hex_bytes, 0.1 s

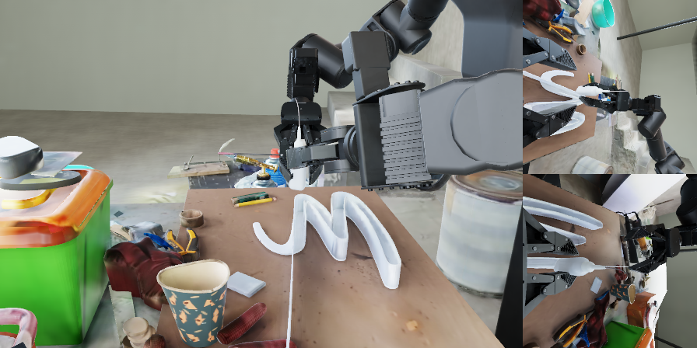R 64 269 766, -4 54 -84, -100 0 5, 29. L 83 204 655, -24 37 90, 97 0 26, 64. Camera 399, 0 33 94, 100 -1 0

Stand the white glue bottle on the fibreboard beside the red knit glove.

81A7E382482980F7EDCB980A80D8207DF7FE8096A7
